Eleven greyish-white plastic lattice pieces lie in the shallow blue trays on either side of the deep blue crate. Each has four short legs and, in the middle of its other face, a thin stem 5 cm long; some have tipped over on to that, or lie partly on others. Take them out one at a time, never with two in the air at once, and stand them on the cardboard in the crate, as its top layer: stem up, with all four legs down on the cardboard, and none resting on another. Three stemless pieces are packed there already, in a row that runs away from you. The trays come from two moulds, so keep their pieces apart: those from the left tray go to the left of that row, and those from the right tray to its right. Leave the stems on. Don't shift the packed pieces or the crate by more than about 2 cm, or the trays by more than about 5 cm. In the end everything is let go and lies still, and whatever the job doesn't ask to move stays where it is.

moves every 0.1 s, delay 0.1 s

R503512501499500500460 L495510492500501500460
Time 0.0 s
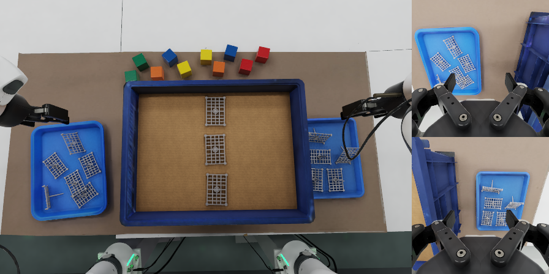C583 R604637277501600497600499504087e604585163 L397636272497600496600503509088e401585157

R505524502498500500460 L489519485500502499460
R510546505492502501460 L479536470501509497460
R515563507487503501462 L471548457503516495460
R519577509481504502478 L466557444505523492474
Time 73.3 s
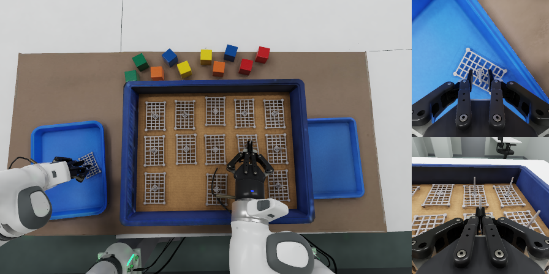C583 R534650262512539591599494490005e569600101 L377708242511598516585500447030e394582135

R496496502 L500498499
R497498502 L500498499
R497498502
R497498502
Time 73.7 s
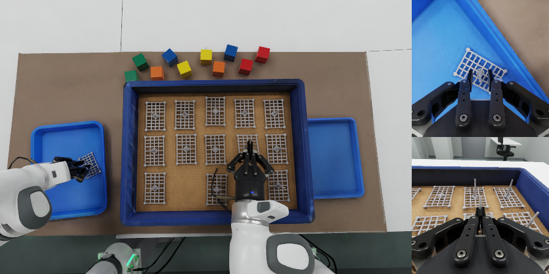C583 R534649262511538592599495490005e568600101 L377708242511598516585500447030e394582135

R497499502
R497500502
R498501502
R499502501
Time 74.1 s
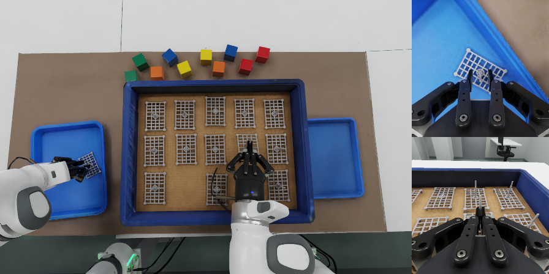C583 R533648262511538592599495490005e568600101 L378708242511598517585500447030e394582135

R499503501
R499503501
R499503501
R499503501
R499503501
R499503501
R499502500
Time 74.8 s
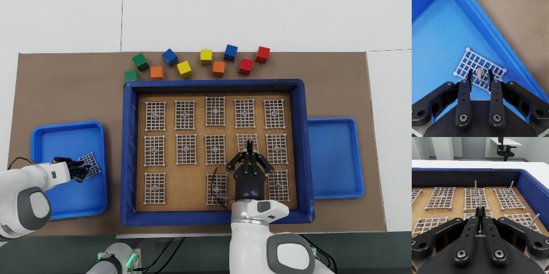C583 R533648262511538592599495490005e569600101 L377708242511598517584500446030e394582135

hold
hold
hold
hold
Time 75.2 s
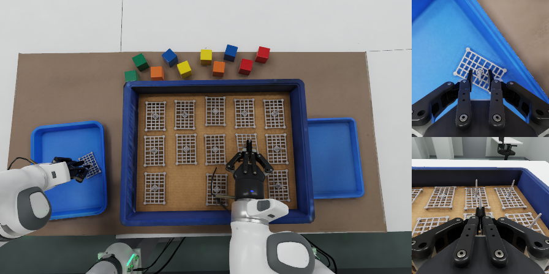C583 R533649262510539592599496491005e569600102 L377708242511598517584500446030e394582135

hold
R500499500500500500525 L500500500500499499470
R500499500500500500525 L500500500500499499470
R500499500500500500525 L500500500500499499472
R501500499500500500512 L501500501500500500487
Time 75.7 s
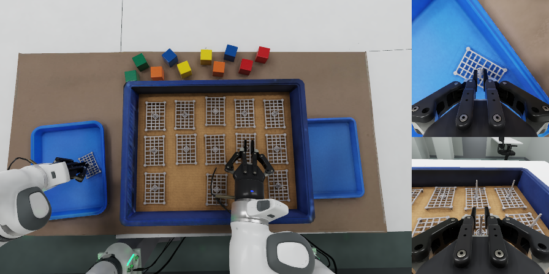C583 R533649262510539592599496491024e569600102 L377708242511598517585500447008e394582135

hold
L502500501
L502500501
L502500501
L502500501
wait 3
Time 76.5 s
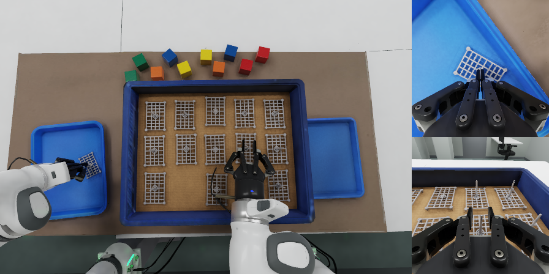C583 R533649262510539592599496491030e569599102 L377708242511598516584500446004e394582134

hold
R501487496499500500500 L500485501
R501474493 L500471501
R512460490489499503500 L505446500
R521454488480498506500 L508425499
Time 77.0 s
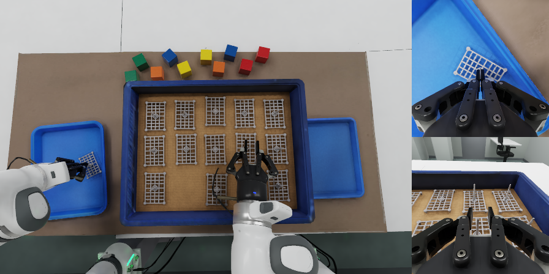C583 R535644261512538592599494490030e574598101 L379705242511598516584499446004e394582131

R532464491468496509500 L515411496500502501496
R537481496461494511500 L520405494500504501496
R539495503458493512500 L525406493500507502496
R540498506459494512500 L528410493500508502496
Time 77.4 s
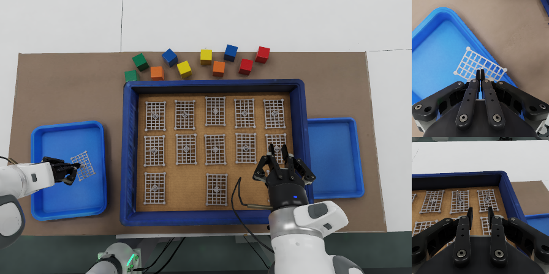C583 R549631257508563578600498491030e598590103 L386679241513598516583498444004e394584118

R541497507461495512500 L533415495500509503496
R542494506462495513500 L538418497500510502496
R542493507462495513500 L549425498499511502496
R542492508463495513500 L558430498499511501496
